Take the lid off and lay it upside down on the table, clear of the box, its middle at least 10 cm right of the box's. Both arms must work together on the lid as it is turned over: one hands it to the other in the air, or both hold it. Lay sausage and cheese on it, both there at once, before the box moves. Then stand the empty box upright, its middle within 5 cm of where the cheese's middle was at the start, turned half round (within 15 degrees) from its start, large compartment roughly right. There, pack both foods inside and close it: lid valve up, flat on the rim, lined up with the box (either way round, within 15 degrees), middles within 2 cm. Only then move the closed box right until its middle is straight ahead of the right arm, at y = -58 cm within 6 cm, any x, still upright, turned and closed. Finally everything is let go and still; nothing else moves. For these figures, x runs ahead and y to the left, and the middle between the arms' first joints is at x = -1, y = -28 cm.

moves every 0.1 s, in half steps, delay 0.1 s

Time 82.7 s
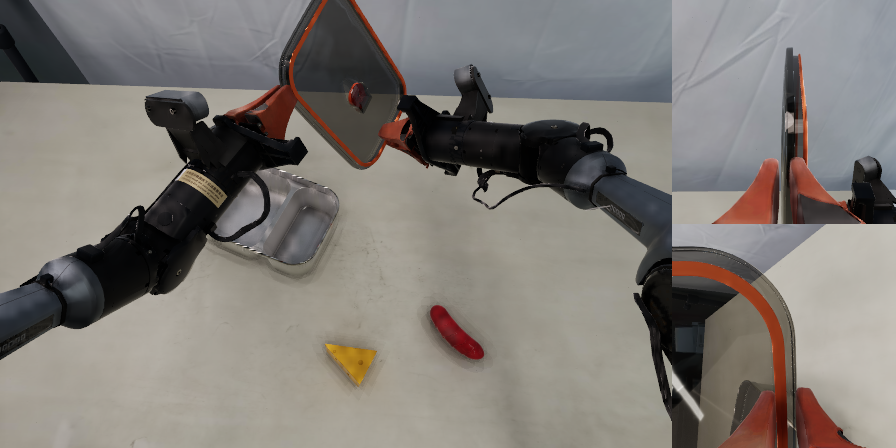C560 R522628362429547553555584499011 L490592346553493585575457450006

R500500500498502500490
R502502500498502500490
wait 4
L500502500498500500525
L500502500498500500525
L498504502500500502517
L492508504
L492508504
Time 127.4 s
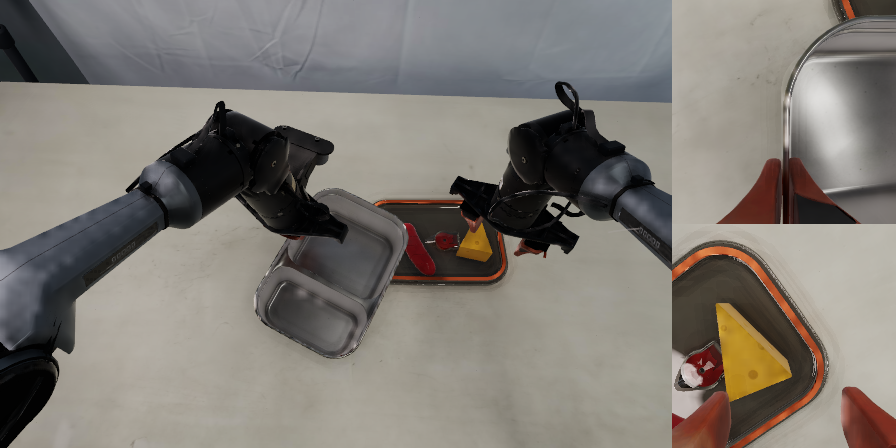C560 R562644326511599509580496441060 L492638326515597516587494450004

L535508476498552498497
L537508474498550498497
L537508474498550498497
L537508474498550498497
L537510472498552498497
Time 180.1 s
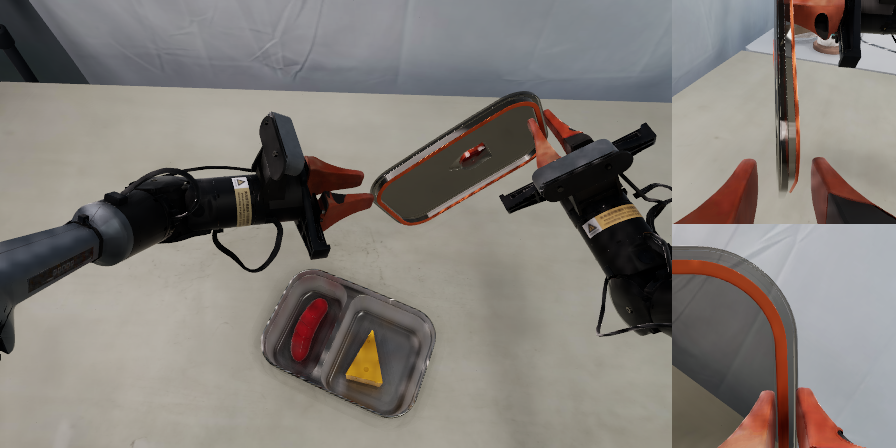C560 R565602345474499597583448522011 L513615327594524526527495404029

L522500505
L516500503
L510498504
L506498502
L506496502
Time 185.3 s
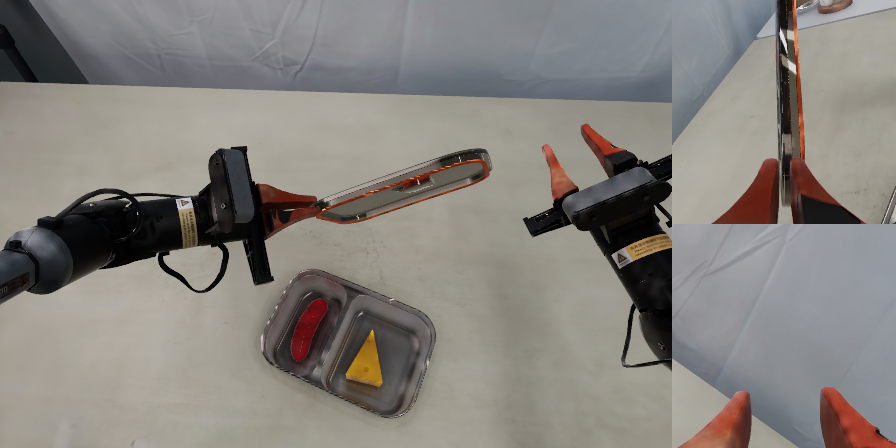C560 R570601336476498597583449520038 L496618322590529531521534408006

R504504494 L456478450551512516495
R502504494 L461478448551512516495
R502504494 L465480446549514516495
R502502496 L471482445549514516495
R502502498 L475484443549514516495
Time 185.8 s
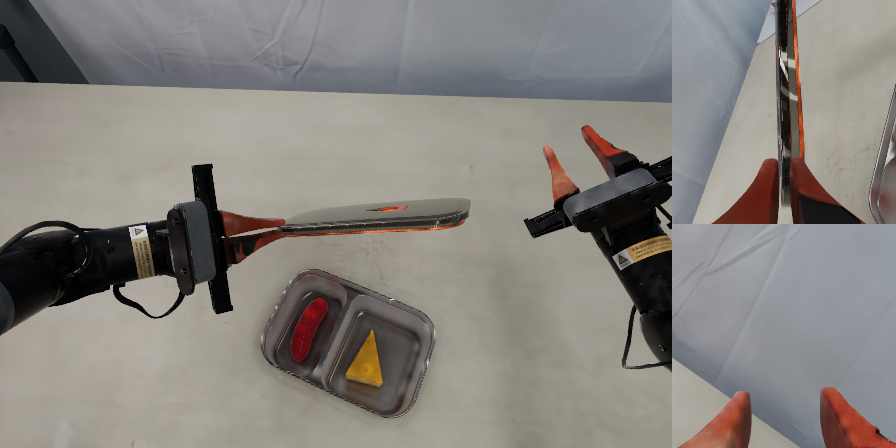C560 R571601336476498597584449520038 L487615314589529535508565424006

R502504498 L479486443547514516495
R502504498 L483488443547516518495
R502504498 L487492443547516518495
R502504498 L489494442547516518495
R502504498 L491500442545516518495
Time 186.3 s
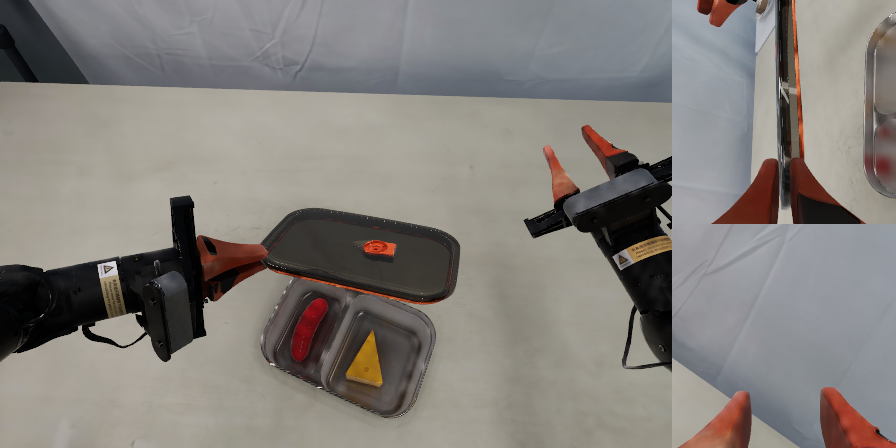C560 R571601336476498597584449520038 L483614303588530536491586449006

R502504498 L493502442545518518495
L497514442543520516495
L501522446541520516495
L502516460528514509495
L503518474520510505495
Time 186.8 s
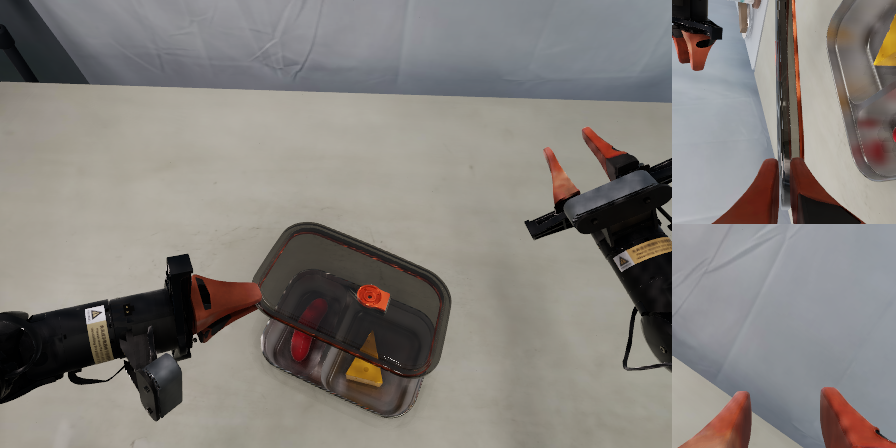C560 R571601336476499597583449520038 L482618292588532535473594480006

L503518482514508501495
L503518486510506500495
L503516488506506498495
L504514490504504496495
L506512492502502494495
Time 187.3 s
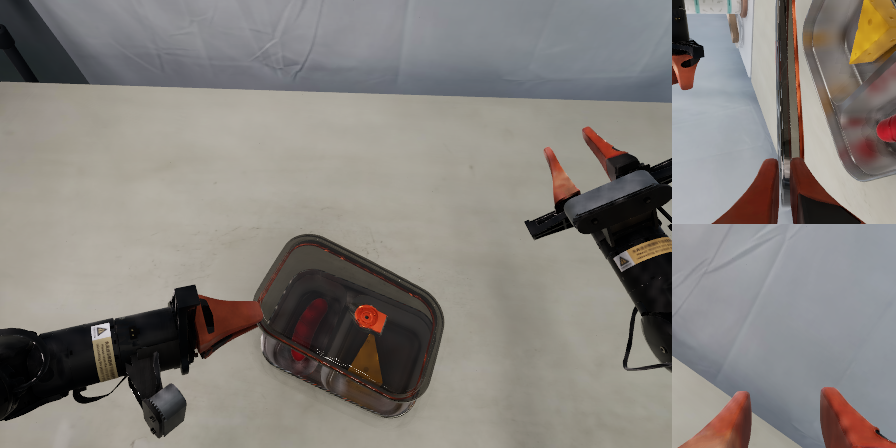C560 R571601336476499597583449520038 L482622290588533535469594488006

L504510494500502494495
L504510494500502494495
L506510492500502494495
L504506492500502494495
L506498494498502494495
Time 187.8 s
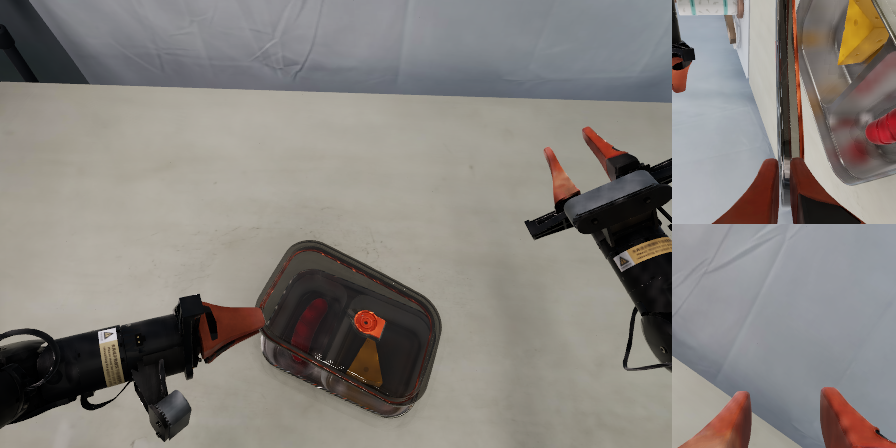C560 R571601336476499597583449520038 L482626290588533535469595489006

L506494494498502494495
L506492494498502494495
L504492494498502494495
L504492494498502494495
L504492494498502494495
L504492494498502494495
L504492494498502494495
L504494494498502494495
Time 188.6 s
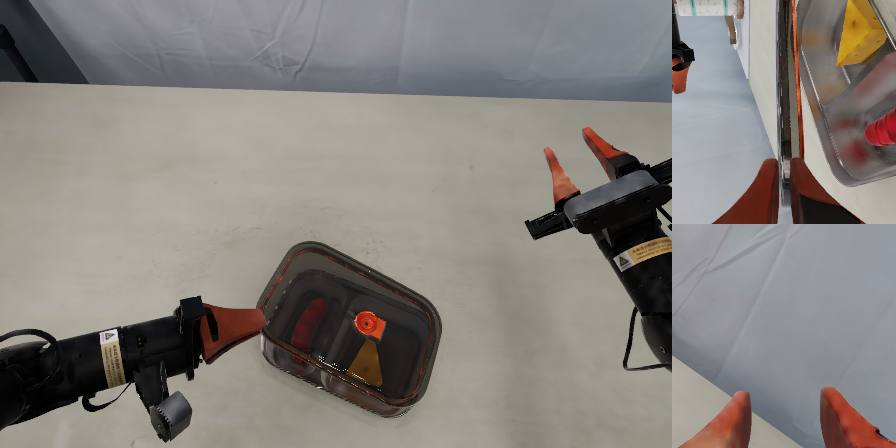C560 R571601336476499597583449520038 L482626290588532535470595490006

L502496496
hold
hold
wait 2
L500508494498498500508
L500512490
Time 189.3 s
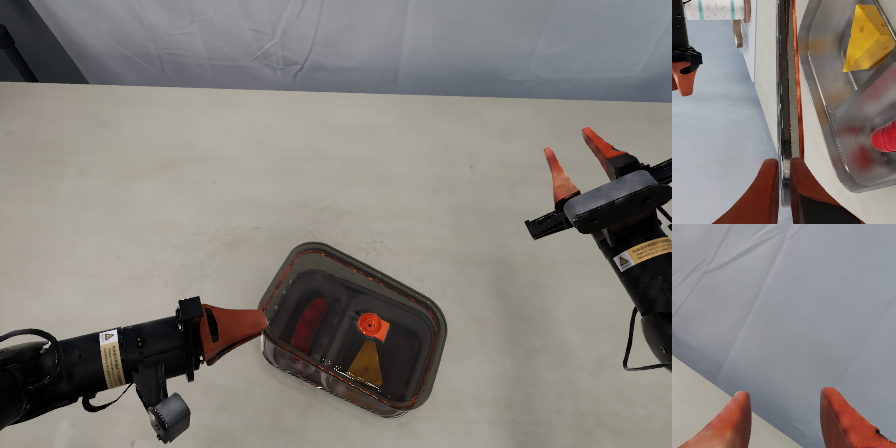C560 R571601336476499597583449520038 L483626289589530534472595489006

L498522490
L496526494502498504500
L494538496502498506500
L490550494500498510500
L488558495499500512500
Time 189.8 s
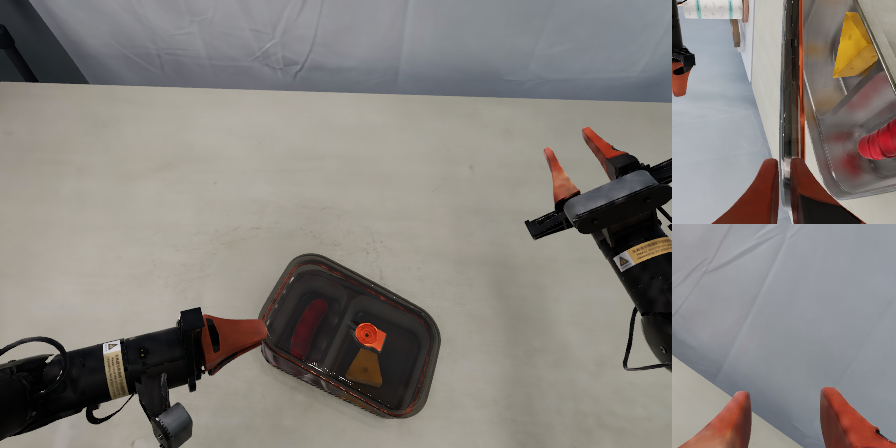C560 R571601336476499597583449520038 L482630287589530534472595488007

L486558497499500514500
L490542496501500512500
L488540497501500512500
L488540499501500512500
L488538499499500512500
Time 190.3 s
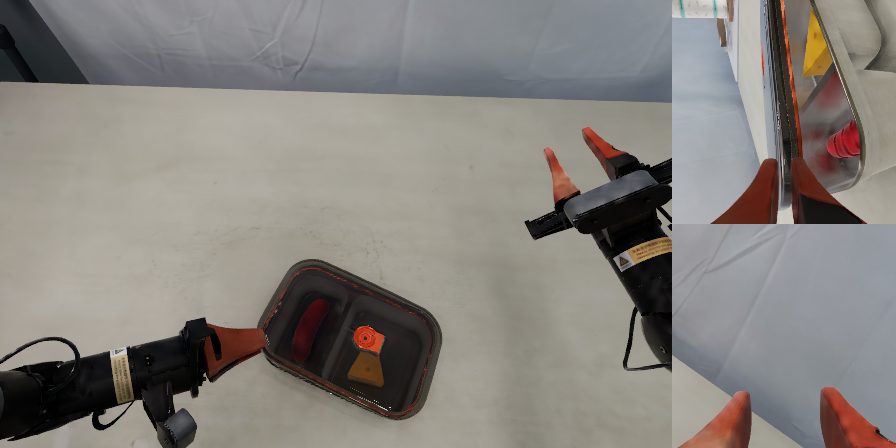C560 R571601336476499597583449520038 L481637287588533534469594487007

L488536499499500512508
L486534499499500512500
L486534499499500512500
L488528499498500510500
L488528497498500510500
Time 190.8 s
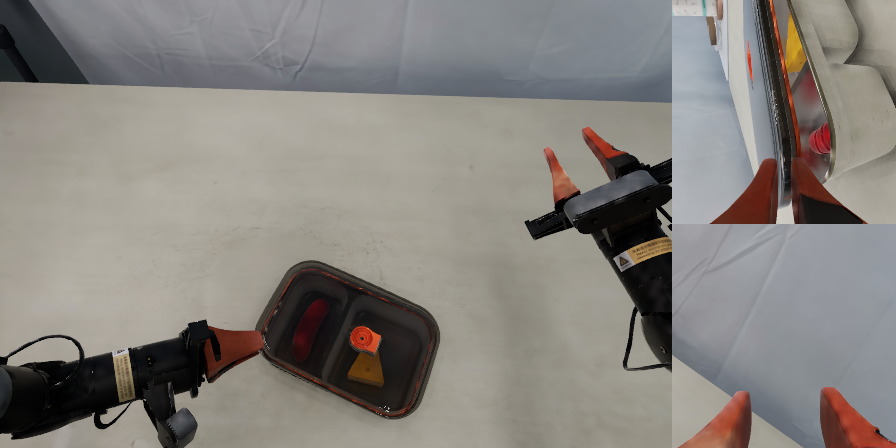C560 R571601336476499597583449520038 L480640288587535534468594486008

L488530497498502510500
L488530497500502510500
L492524496498502510500
L494522494498502510500
L494520494496500510500
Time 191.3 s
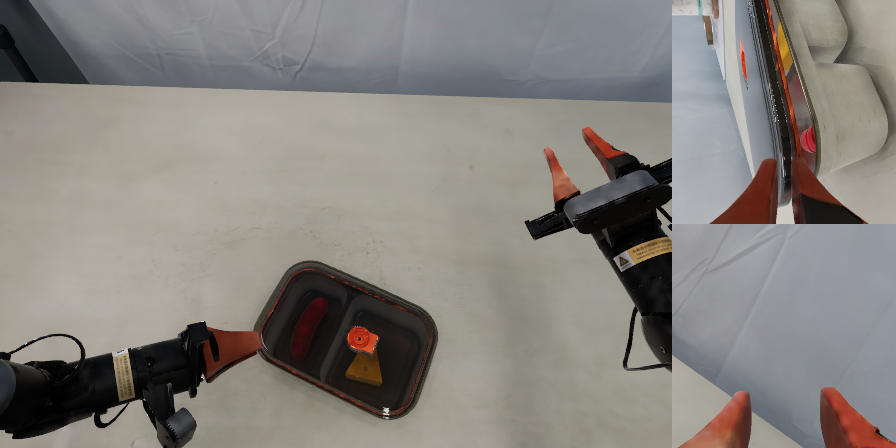C560 R571601336476499597583449520038 L479642288587536534467593487008

L494520494496500510500
L494520494496500510500
L494520494496500510500
L492520496496500508500
L492518496498500508500
L494518496498500508500
L494518496498500508500
L494516496498500508500
L494516498498500508500
L494516498498500508500
L494516498498500508500
L494516496496500508500
L494516496496500508500
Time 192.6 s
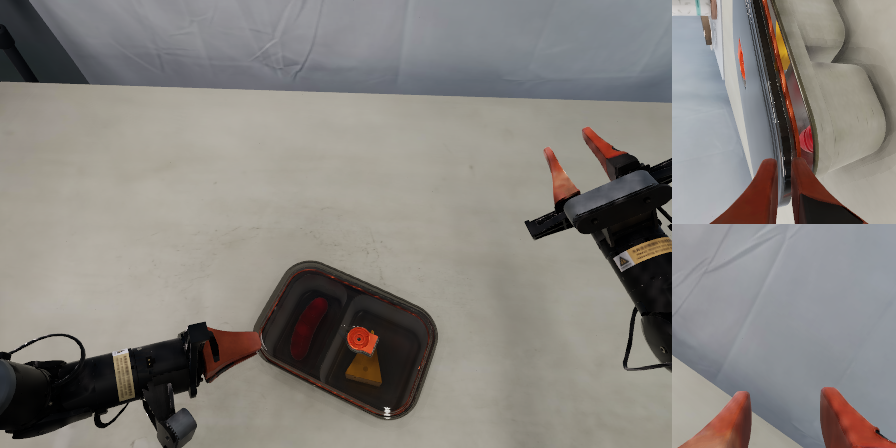C560 R571601336476499597583449520038 L479643288587536534466593487008

L496514498498500506500
L496512498498500506500
L496510496
L496510498
L498510498
L498508498
L498508498
L496508498
L496508498
L496508498
L498508498
L498508498
L498508498
L496508498498500504540
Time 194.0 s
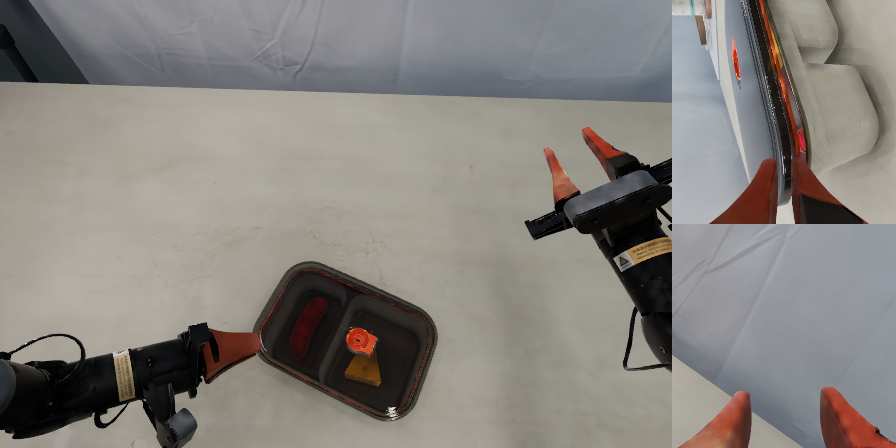C560 R571601336476499597583449520038 L478644288586538534465593486008

L496508498498500504540
L500502500500500502540
L502498498500502498540
L502496498500502498540
L502496498500500498523
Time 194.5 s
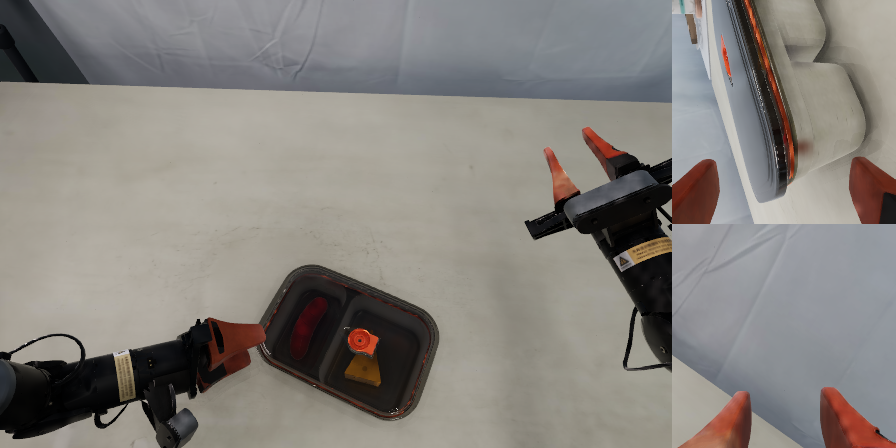C560 R571601336476499597583449520038 L477645288585541534462591485087

L504496496500502498507
L502496498
L502496498
L504496496
L494494492
L485492489
L473492485492498496500
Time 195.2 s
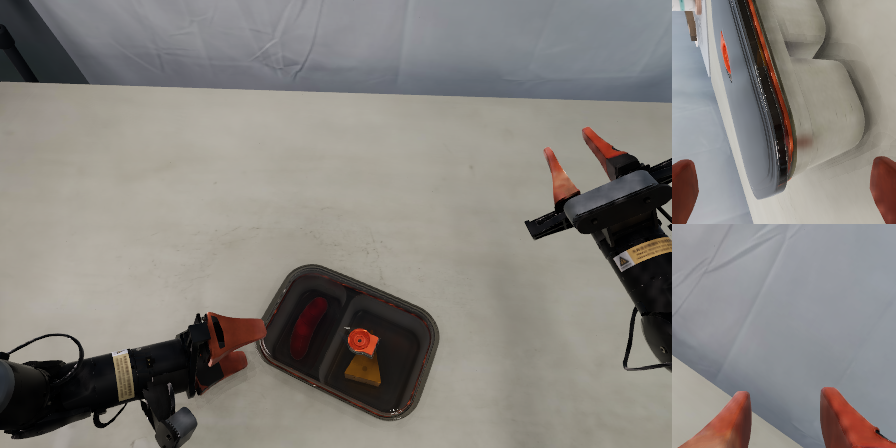C560 R571601336476499597583449520038 L476645288584541535462591485093

L465490482484494495500
L477496489474486491500
L494502496465482488500
L506506506461478486500
L511508512461476486500
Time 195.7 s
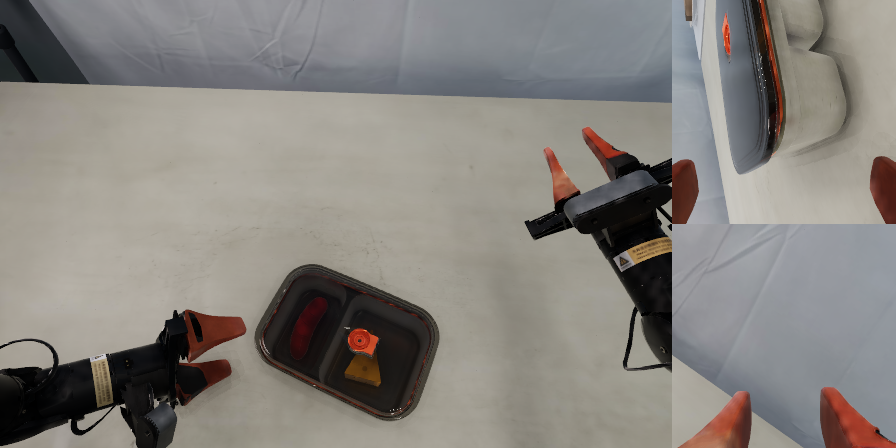C560 R571601336476499597583449520038 L471645288583543536468589468093

L515508511459474484500
L517510511459472484500
L516510509459472484500
L516510507459472484500
L516510505459472484500
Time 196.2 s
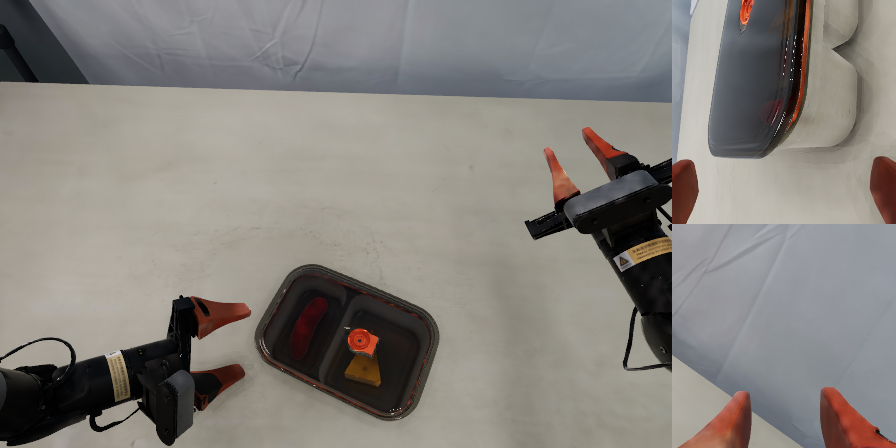C560 R571601336476499597583449520038 L474648290579546540487577437093

L516510505459470482500
L516510503459470482500
L516508501461470482500
L516508497461472482500
L516508497461472482500
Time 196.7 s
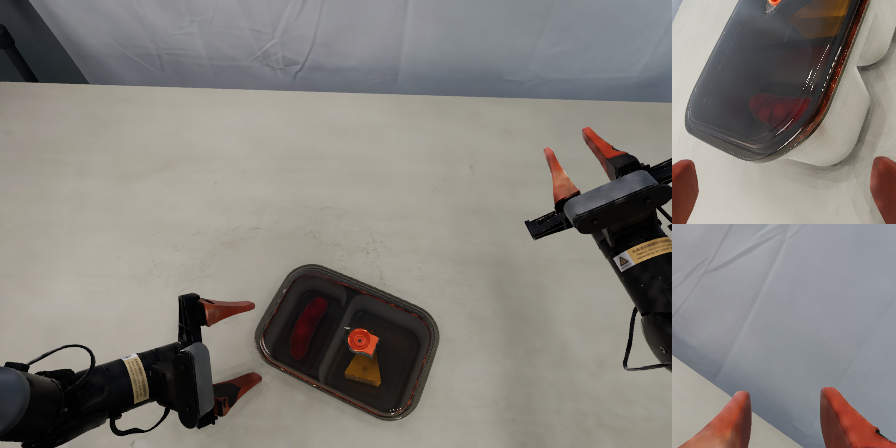C560 R571601336476499597583449520038 L477650290576549543508558419093

L516508495461472482500
L516508493461470482500
L516508491463470482500
L514506491463472480500
L514504489465474480500
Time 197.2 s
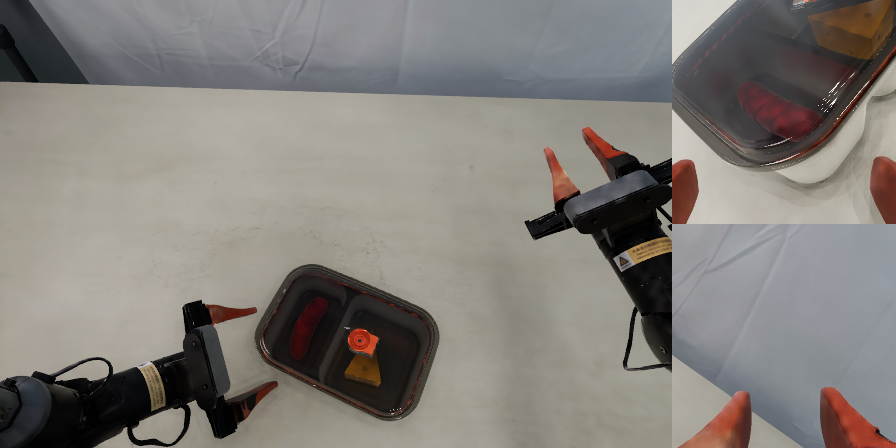C560 R571601336476499597583449520038 L479653289572553545534530411093

L515504487467476482500
L513504487473482485500
L511504487477484487500
L511504487479486489500
L513506485479486489500
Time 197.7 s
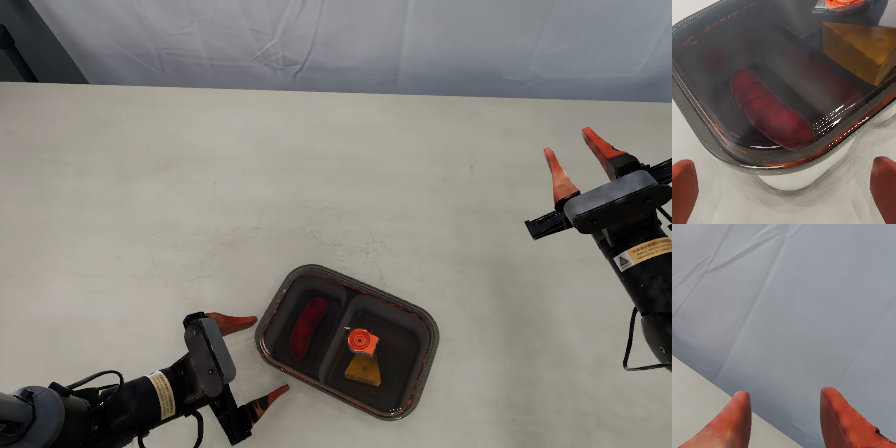C560 R571601336476499597583449520038 L481654287571555544547510412093

L512504489484490491500
L508500494490494492500
L506498496
L506498496
L506498498
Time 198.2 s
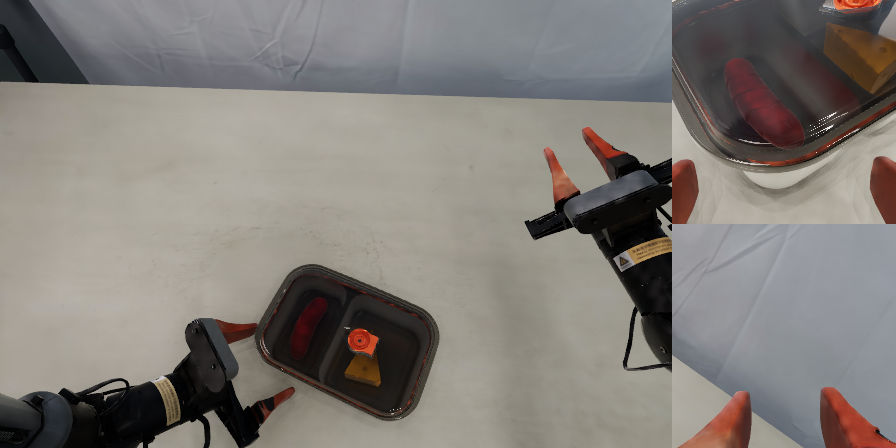C560 R571601336476499597583449520038 L482655285570556544553500416093

L506496498
L506494498
L506494498
L506494498
L506494498
L506494498
L506494498
L506496498
L506496498
L529498511
L549500524
L572496535
L582492534
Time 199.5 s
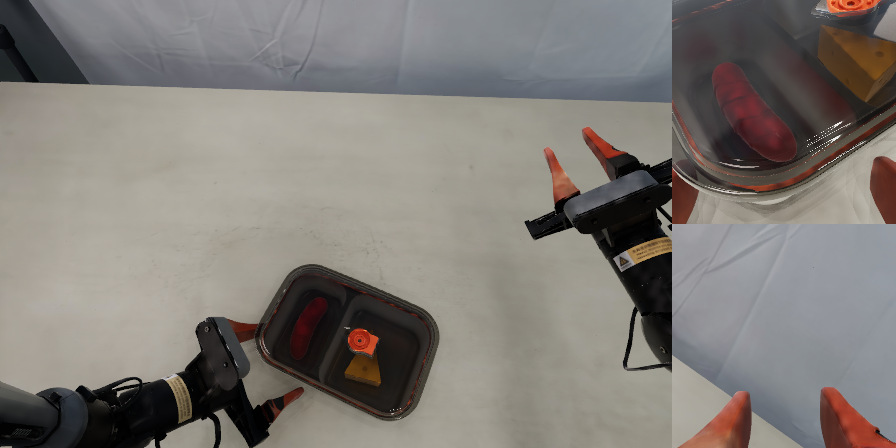C560 R571601336476499597583449520038 L488656287570557543553499415094

L590488530
L591488526
L593486526
L593486524504502496500
L593486524
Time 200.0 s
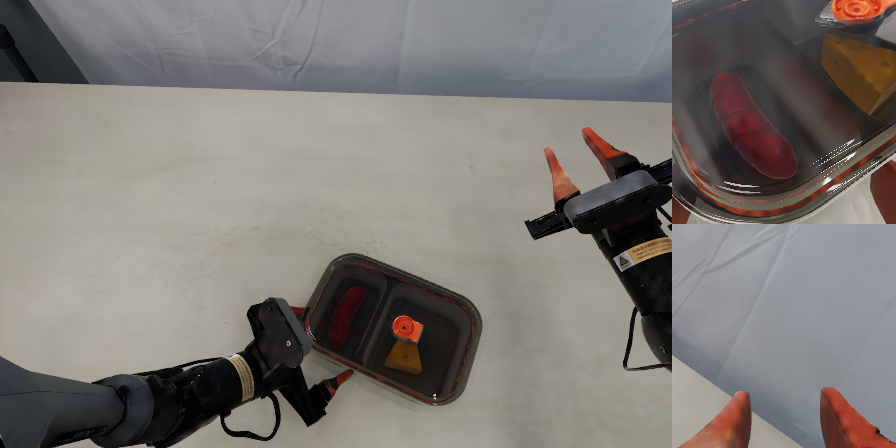C560 R571601336476499597583449520038 L503656292570557543553500415094

L595488523
L595488523
L595488521
L595488521
L595488521504504498500
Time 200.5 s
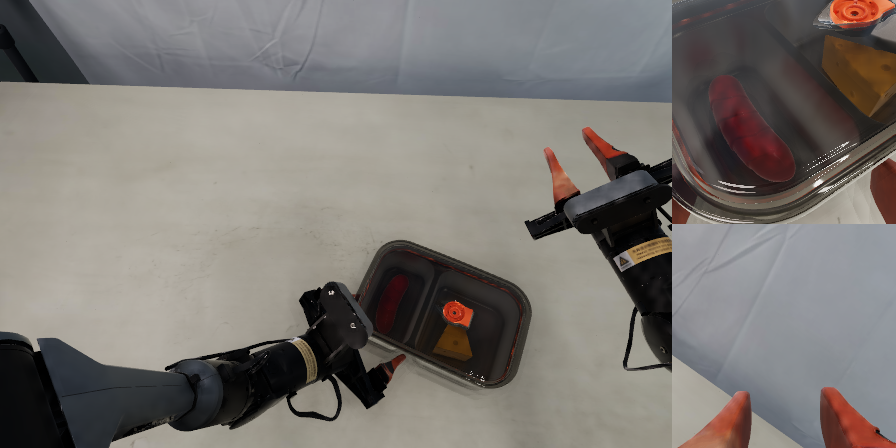C560 R571601336476499597583449520038 L522656297570557543553499415094

L595488519504504498500
L593486520504504496500
L593486518504504498500
L591484518504504498500
L589484518506504498500
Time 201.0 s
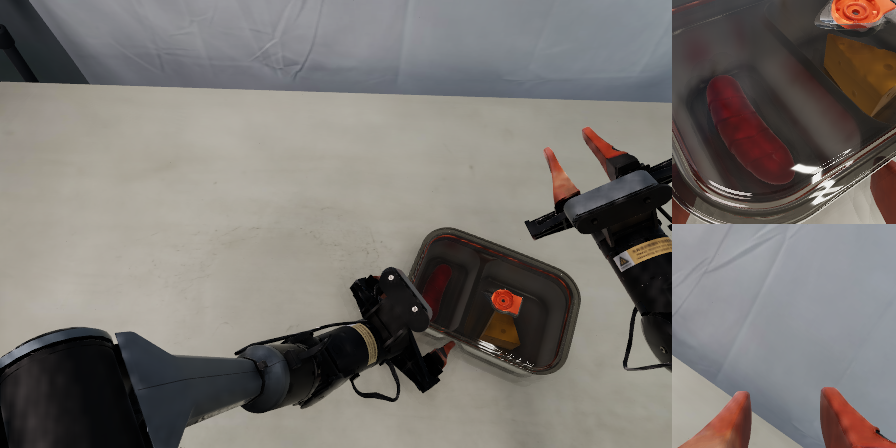C560 R571601336476499597583449520038 L540656301570557543553499415094

L581482516506504496500
L563482511506502496500
L553482509504502496500
L548484508506502498500
L544482508506504498500
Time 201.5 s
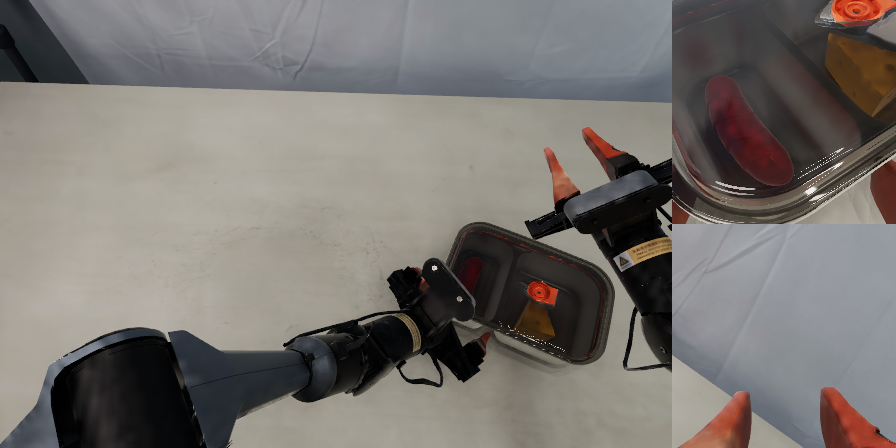C560 R571601336476499597583449520038 L550656304570557543553499415094

L538484506506504498500
L528486503504504498500
L526484501504502498500
L528484501504502498500
L530484503506504496500
